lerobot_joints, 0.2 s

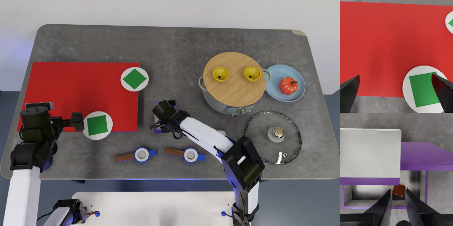R joints 43 112 79 -39 11 33, 340 -39 40, 31 3 -95, 13 -99 1, 15. L joints 3 58 61 -46 0 -1, 299 319 243, 70 5 -71, 7 -100 0, 87. Camera -1 -3 993, 38 -3 -92, -1 -100 3
{"right_j1.pos": 42.6, "right_j2.pos": 112.4, "right_j3.pos": 79.1, "right_j4.pos": -39.1, "right_j5.pos": 11.4, "right_j6.pos": 33.3, "right_grip.pos": 17, "left_j1.pos": 3.0, "left_j2.pos": 58.2, "left_j3.pos": 60.8, "left_j4.pos": -45.8, "left_j5.pos": -0.4, "left_j6.pos": -1.0, "left_grip.pos": 99}

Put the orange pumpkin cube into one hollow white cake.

{"right_j1.pos": 44.2, "right_j2.pos": 105.5, "right_j3.pos": 76.9, "right_j4.pos": -43.7, "right_j5.pos": 13.1, "right_j6.pos": 37.2, "right_grip.pos": 0, "left_j1.pos": 3.0, "left_j2.pos": 58.2, "left_j3.pos": 60.8, "left_j4.pos": -45.8, "left_j5.pos": -0.4, "left_j6.pos": -1.0, "left_grip.pos": 100}
